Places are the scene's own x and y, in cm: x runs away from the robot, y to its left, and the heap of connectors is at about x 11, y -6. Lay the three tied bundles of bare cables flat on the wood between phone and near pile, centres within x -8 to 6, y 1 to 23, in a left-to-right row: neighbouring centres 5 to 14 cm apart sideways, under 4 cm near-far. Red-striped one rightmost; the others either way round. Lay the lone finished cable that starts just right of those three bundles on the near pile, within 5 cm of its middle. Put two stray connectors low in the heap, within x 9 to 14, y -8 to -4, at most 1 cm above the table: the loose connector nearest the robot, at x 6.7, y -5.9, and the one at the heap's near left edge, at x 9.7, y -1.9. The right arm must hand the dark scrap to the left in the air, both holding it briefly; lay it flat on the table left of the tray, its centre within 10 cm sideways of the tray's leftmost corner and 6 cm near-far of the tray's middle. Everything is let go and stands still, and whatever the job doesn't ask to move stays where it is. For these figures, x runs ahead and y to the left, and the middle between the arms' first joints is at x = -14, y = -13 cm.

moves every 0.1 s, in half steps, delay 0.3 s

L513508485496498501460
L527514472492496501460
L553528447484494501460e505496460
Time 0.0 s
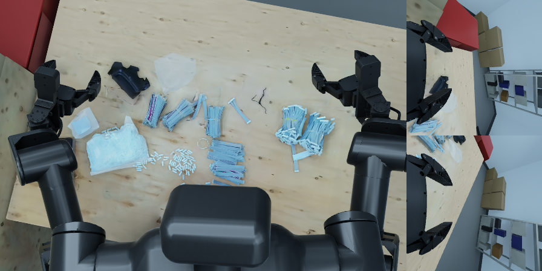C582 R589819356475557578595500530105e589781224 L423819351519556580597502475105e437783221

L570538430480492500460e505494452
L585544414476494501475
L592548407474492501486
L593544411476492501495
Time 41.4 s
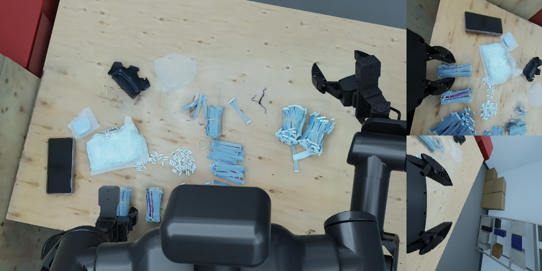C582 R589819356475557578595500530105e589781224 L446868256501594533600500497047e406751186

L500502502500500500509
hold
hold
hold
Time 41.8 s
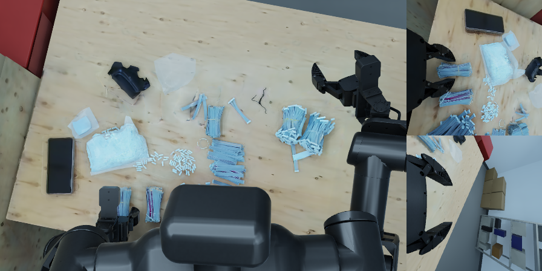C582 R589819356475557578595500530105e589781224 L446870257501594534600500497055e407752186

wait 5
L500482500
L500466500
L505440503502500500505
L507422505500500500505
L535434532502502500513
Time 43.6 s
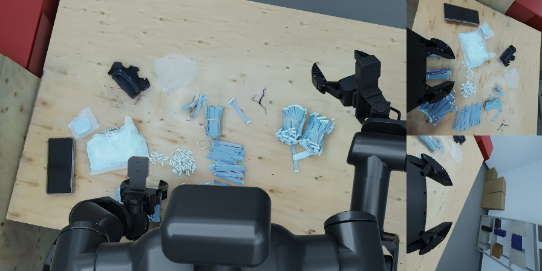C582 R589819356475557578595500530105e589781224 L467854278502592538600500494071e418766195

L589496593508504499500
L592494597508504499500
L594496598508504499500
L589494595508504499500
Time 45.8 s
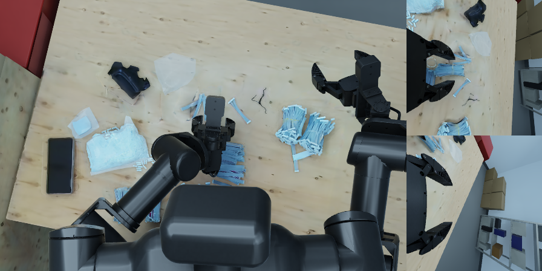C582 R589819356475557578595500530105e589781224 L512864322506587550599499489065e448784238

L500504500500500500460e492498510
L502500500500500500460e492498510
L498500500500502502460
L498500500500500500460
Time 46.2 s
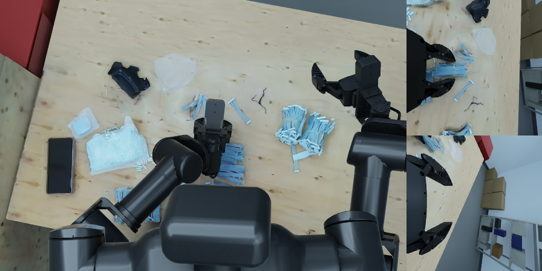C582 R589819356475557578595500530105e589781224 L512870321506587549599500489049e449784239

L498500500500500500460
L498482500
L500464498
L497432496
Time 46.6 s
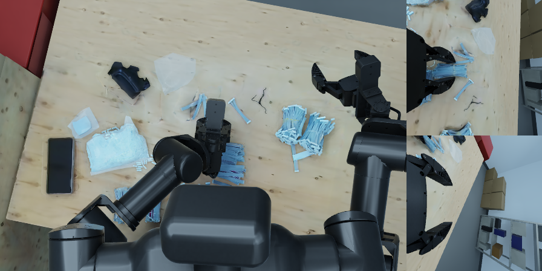C582 R589819356475557578595500530105e589781224 L512870322506587550599500489044e448784240

L490410492
L489424494
L491450494e468496502
L495480493e477496506
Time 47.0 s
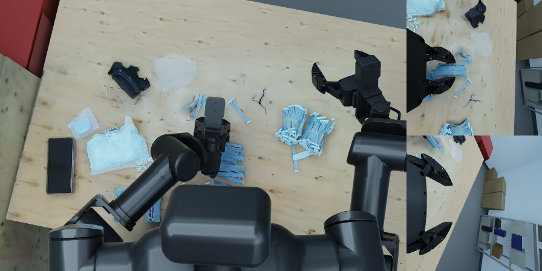C582 R589819356475557578595500530105e589781224 L511860320505587549599501489044e446784240

L498492502
L502496502
L502496502
L502496502
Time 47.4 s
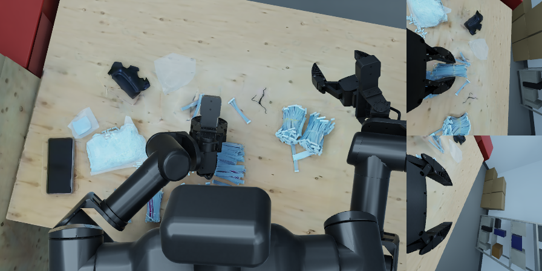C582 R589819356475557578595500530105e589781224 L509852319505587549599500489044e441783239

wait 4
L486500488
L472500479
L436504451498498500490
L407502430500496500490
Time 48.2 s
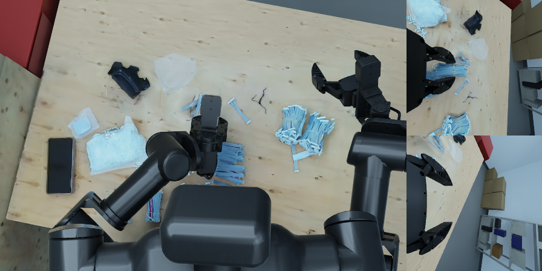C582 R589819356475557578595500530105e589781224 L509851319506587550599500489044e439783238

L393506419
L397504418498498498490
L395502420498496500490
L393502421
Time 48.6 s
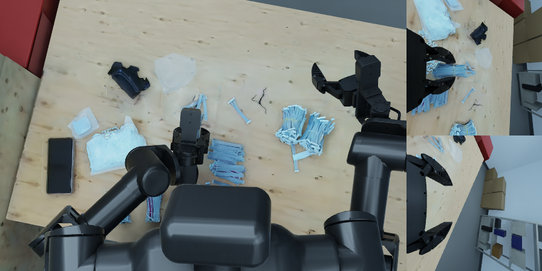C582 R589819356475557578595500530105e589781224 L494851310505586550600500490044e426779229

L390504413498498500490
L383504410e417404430
L387504412498496500490e428398442
L390504413
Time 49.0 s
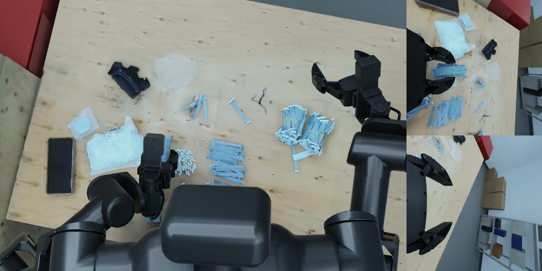C582 R589819356475557578595500530105e589781224 L472851294504586550600500492044e407767215

L387504412
L382504406496498503490
L391516411496498503490
L405526418496498503490e479442506
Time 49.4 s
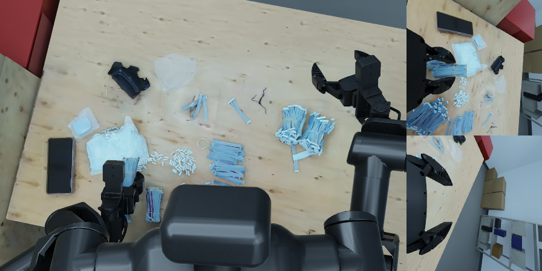C582 R589819356475557578595500530105e589781224 L449851279504586551600499495044e391746207

L430548440e505490475
L451568456
L469574475
L480572490
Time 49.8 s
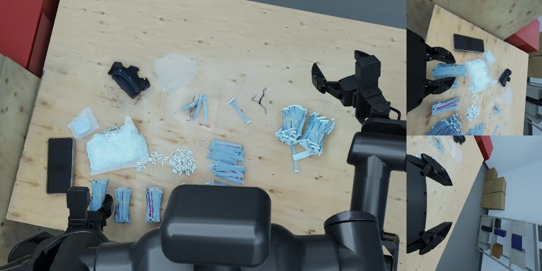C582 R589819356475557578595500530105e589781224 L430854264503586551600499496044e384731208

L490546500
L494524501
L498510500500500500515
L498504498498500500515
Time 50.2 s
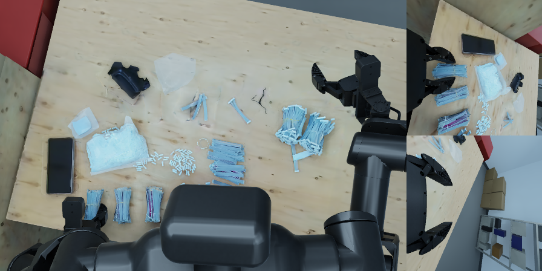C582 R589819356475557578595500530105e589781224 L424868259502587550600500496044e390738200

L497504496498500500512
L500500498500500500505
L500500498
hold
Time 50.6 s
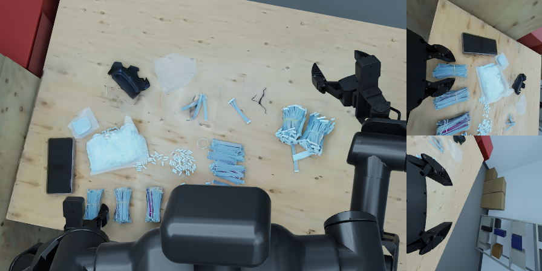C582 R589819356475557578595500530105e589781224 L424870259502587550600500497054e391740200

hold
hold
hold
hold
hold
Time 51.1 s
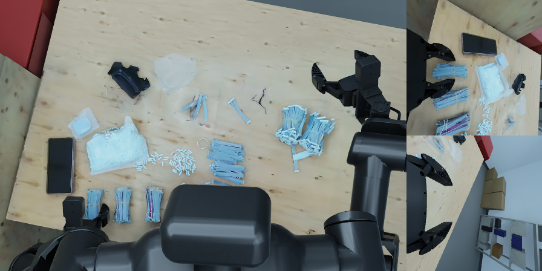C582 R589819356475557578595500530105e589781224 L424870259502587550600500497057e391740200

hold
R492500500490498500472 L500486502
R483502497479498498472 L500470502
R464492503467496496462 L505442505502500500493
R451492501454494494473 L512422508502502500493
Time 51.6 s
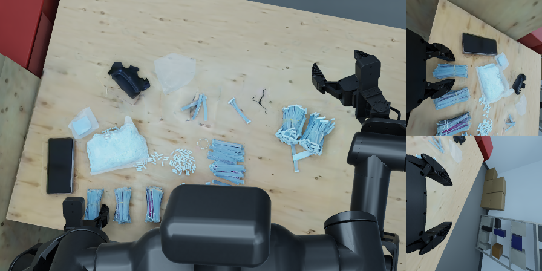C582 R589820355475559577595500530104e590780226 L424869259502587550600500497057e390739200

R443482509448490494487e543460661 L537424523504504501484
R443484509451484497500 L558434540508504500487
R466486513469494496500 L542462527506502499492
R484496503455504486500e585364638 L548470538510502500500
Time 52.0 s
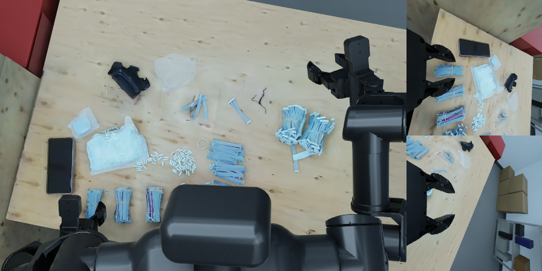C582 R582822353475580555595508531066e596777241 L425857261501586551600501497050e385732205

R460494491434502486500e550326686 L568462558515504501500
R455502488428510485500e505336695 L590450578516504499500
R467510488425522482500e459352689 L591448582518504501500
R477548486435546478500e442414633 L591446582520504500500e544570475
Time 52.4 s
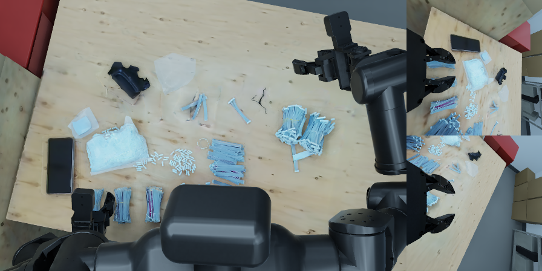C582 R571823354471589535592515537064e606766263 L435849268501583556600503494040e385733206

R482584489450566473500e431472576 L586450575516502501500e547572481
R476624482462578473500e429528522 L582450576516502501500
R467652468470580473500e424564486 L586448577518504501500
R459646455480564481500 L586450575518504501500
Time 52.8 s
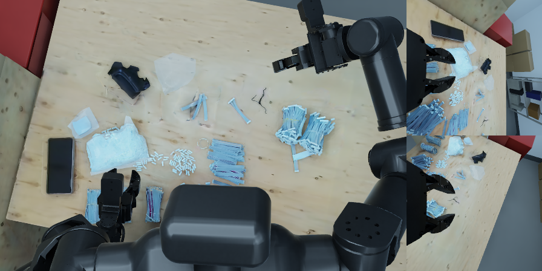C582 R560829352477597511595520523064e602754281 L453839283501576566600505492040e393745201

R456618464490550488500 L585450573518504499500
R470580479494536491500 L581452570516504499500
R474556483495524495500 L578452567515504501500
R491528494497512496500 L556464550513504502500e551546521
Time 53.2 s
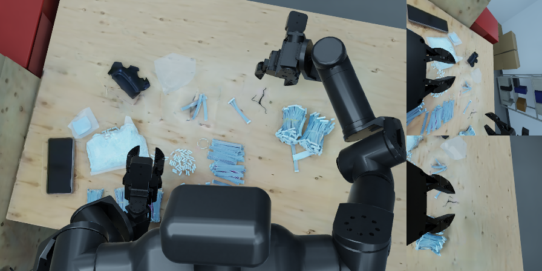C582 R554855349496600502595504471064e589762281 L469830297502567574599508490040e404760202

R495510495 L537476534508502500500e535528512
L515492513
L505494507
hold
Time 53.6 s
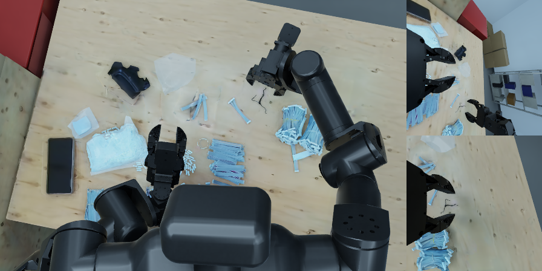C582 R550865347500600500590500457064e581766280 L482822309503560580599510489040e414770207

hold
R502506500500500500460
R506512499500498500460
R508514499500498500464
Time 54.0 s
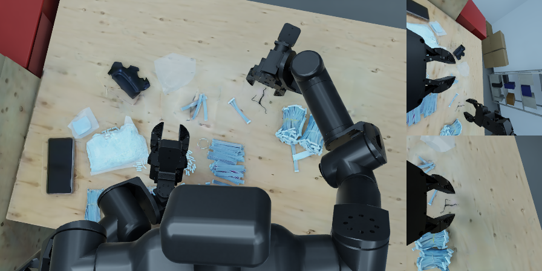C582 R550865347500600500590500457064e581766280 L484822310503560580599510489040e416772208

R504508499500500500482
R500508500500500500493
R498512500
R500512498
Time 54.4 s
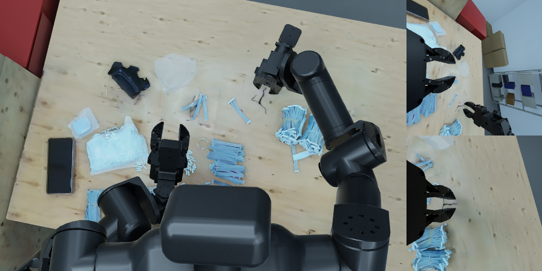C582 R551867347500600500590500457024e581766280 L484822310503560580599510489040e416772208

R500512500
R500514500
R500514500
R500510500
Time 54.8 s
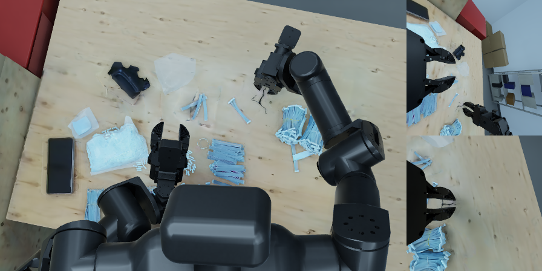C582 R551869347500600500590500457020e580765281 L484822310503560580599510489040e416772208

R500506500
R500506500
R500506500
R500506500e500490510
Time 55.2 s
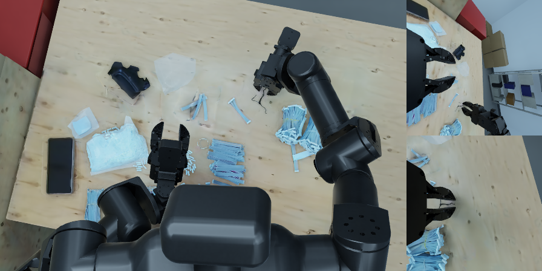C582 R551872347500600500590500457020e578764283 L484822310503560580599510489040e416772208

R500506500e500490510
R510506500
R504506499
R504508497
